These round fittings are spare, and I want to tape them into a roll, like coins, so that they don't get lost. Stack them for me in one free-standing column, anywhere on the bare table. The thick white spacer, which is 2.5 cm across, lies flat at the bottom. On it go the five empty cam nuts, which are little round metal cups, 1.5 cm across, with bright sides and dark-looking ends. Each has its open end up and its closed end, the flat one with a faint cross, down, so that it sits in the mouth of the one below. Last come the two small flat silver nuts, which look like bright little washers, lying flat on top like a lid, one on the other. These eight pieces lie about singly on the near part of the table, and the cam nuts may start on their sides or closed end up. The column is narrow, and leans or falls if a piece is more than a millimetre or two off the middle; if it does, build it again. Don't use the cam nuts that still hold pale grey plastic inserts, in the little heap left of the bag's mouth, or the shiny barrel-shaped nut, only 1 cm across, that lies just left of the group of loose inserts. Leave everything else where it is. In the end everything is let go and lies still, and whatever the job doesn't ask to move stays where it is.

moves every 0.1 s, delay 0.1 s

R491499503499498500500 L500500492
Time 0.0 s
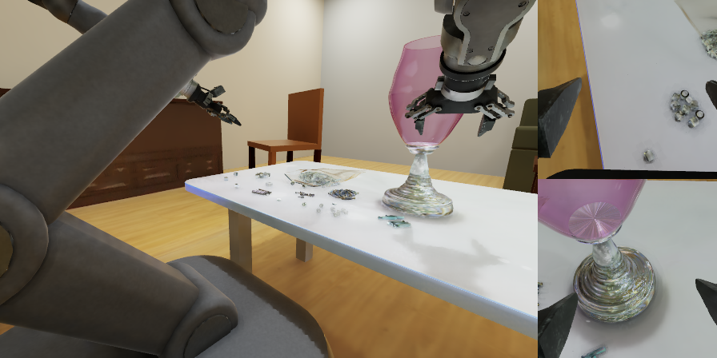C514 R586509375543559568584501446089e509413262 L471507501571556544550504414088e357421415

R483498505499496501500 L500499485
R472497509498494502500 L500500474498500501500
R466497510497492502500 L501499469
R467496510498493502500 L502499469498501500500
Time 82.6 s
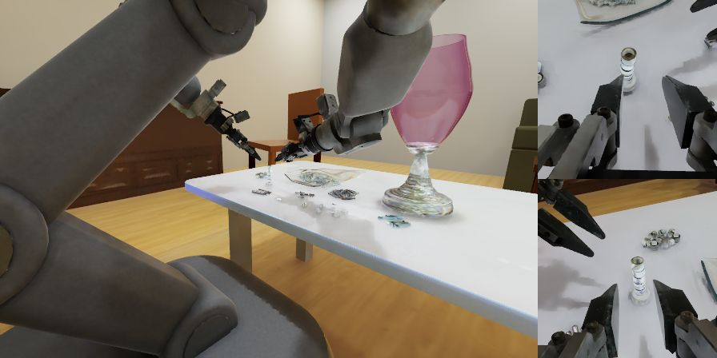C514 R508531440449541575583503555028e529458306 L494533451570569519526501403029e392421486

R522503471501495501500 L515499486499511506500
R520504473501495501500 L516498485499510505500
R521506473501495501500 L518501479499507506500e511514499
R521506472502494501500 L517508472499505509500e517524495
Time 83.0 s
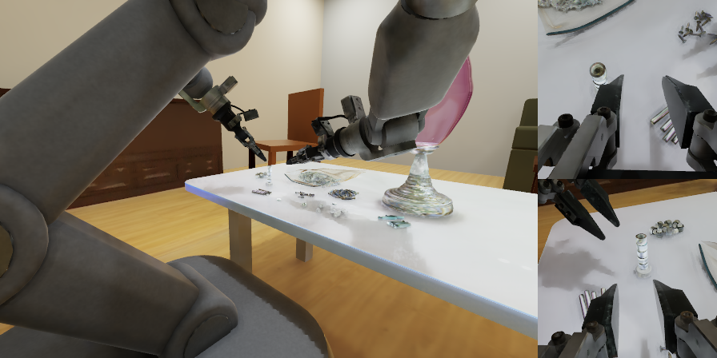C514 R515531429442538572579503562028e535454303 L498533445565576509511502401029e396421488

R520507475501495500500 L517506471498504507500
R516506482500497500500 L512509473498499506500
R511503487501497501500 L508515472499494507500
R509503489 L507516469499495506500
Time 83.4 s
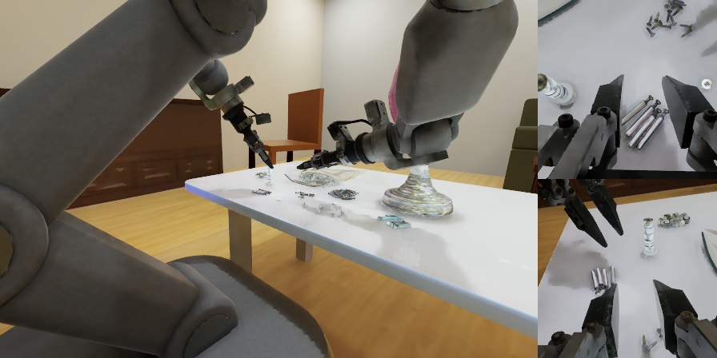C514 R521533420437535569574503567028e540452302 L503538434556583507510501401029e403431485

R506503494 L504515473499495506495
R502502498 L502514480499494505495
L503512482499495504500e507522480
L501511486500496504500e504518482
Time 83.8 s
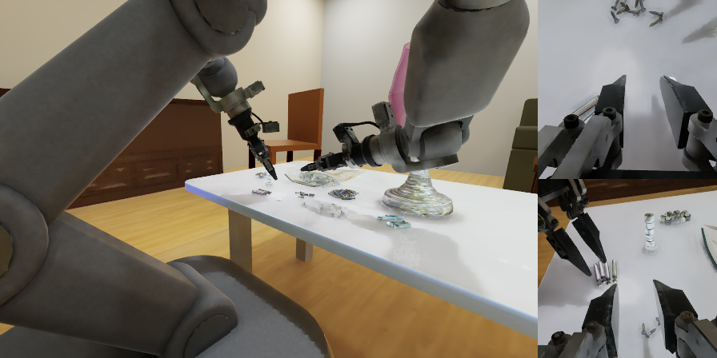C514 R523534418436535568574503568028e541452303 L505543424548587510517501402025e410443478

L501508488499496502500
L501505492499497501500
L500504495500498502500
Re494503501 L501504494500498502500
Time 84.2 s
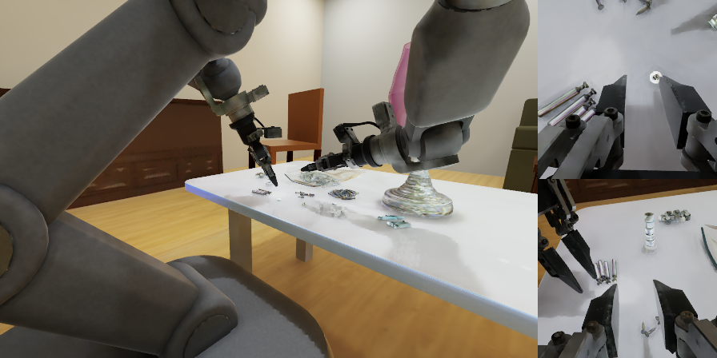C514 R523534418436535568574503568028e540452303 L505546420545589511522501402025e411448473

Re494503501 L501504493
L501505494500498501500
L501505494500498502500
L501504494499498502500
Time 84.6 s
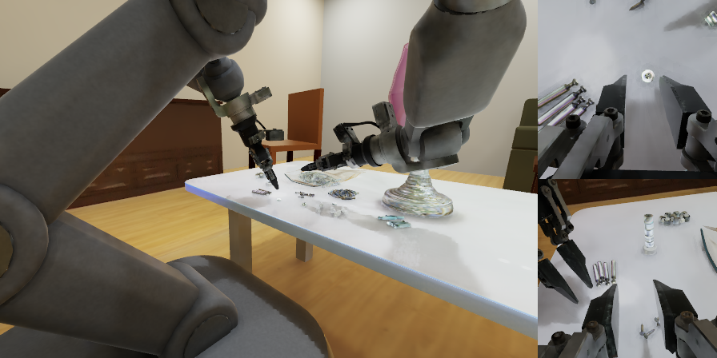C514 R523533418436535568573502568028e539453303 L505548418543589513524502403025e413451471

L500502497
hold
hold
hold
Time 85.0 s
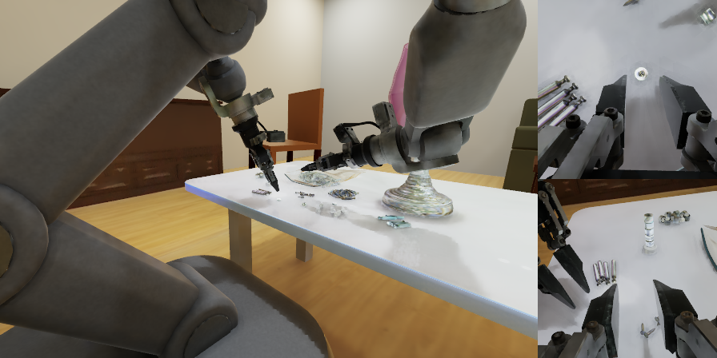C514 R523534418436535568574502568028e539453303 L505549416542590513525502403025e414452469

hold
L502505500
L503510500
L502508501
L501507501
L502507500
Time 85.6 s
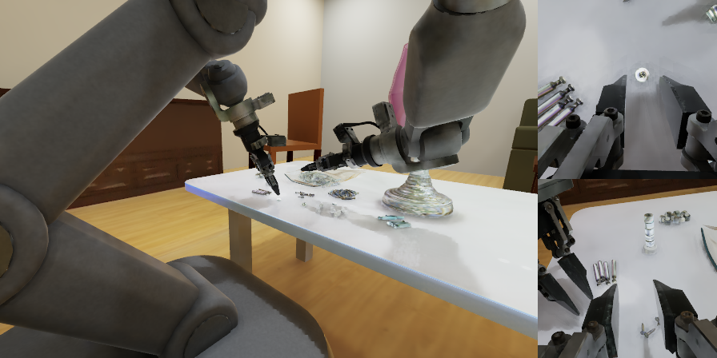C514 R523534418436535568573502568028e539453303 L506552417541590513526502403025e415453468

L503507500
L502506500
L502506501
L502507501
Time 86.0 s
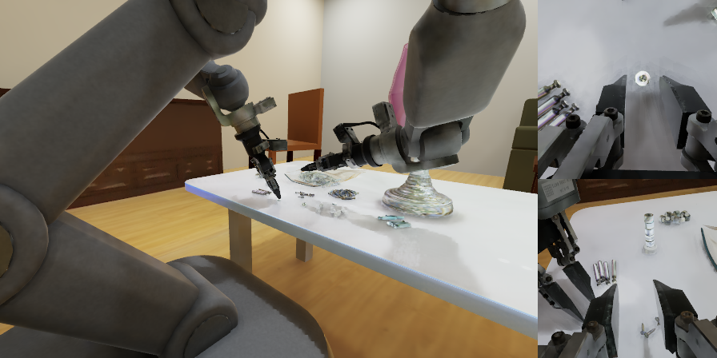C514 R523534418436535568573502568028e539453303 L507554417541590513526502403025e415453468

L502506500
L502503500500500499495
L501501500500500499495
L499501500500501500494
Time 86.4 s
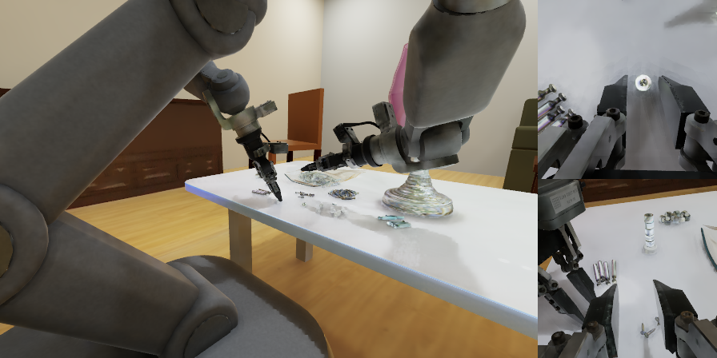C514 R523534418436535568573502568028e539453303 L507556417542590513526501404022e416454467

L499500499500501500494
L499500500500500500494
L500500501500500500494
L500500501500500500494
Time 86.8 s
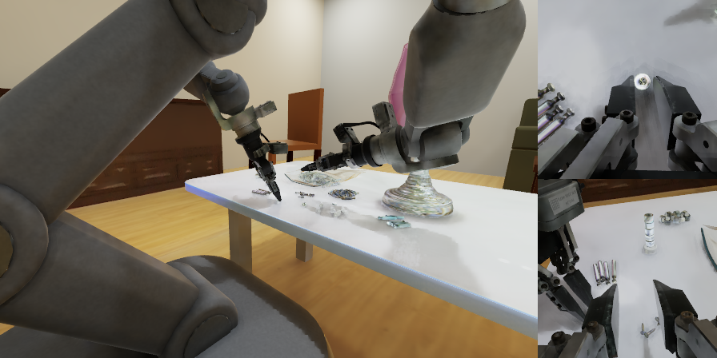C514 R523534418436535568573502568028e539453303 L507556417542590512526501403015e416454467

L500500500500500500495
L501500500500500500495
L501500500500500500495
L500500500500500500495
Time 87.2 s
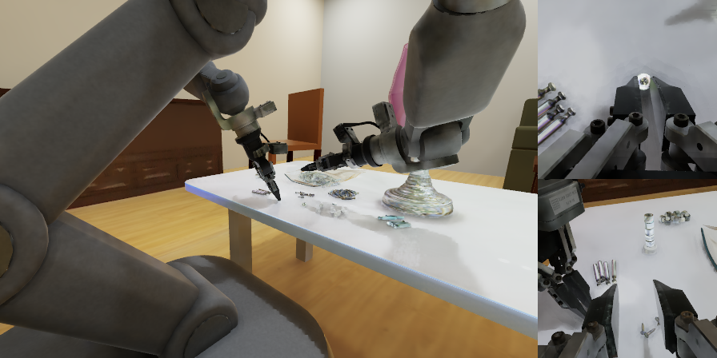C514 R523534418436535568573502568028e539453303 L507556417542590512526501403010e416454468

L500500500500500500495
L500500500500500500507
hold
hold
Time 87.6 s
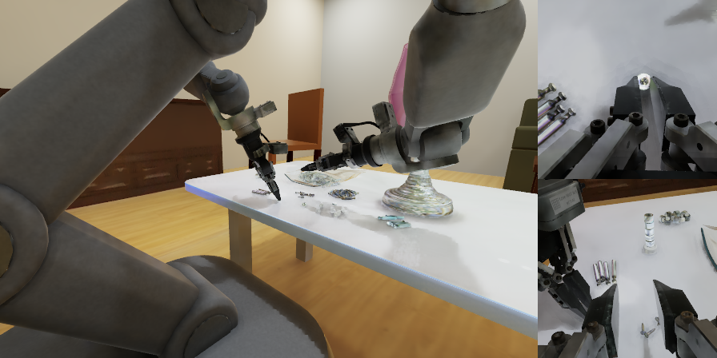C514 R523534418436535568573502568028e539453303 L507556417542590512526501403010e416453468

hold
L500491501
L500482502500501500500
L498475512500505500500
L496474522500508499500
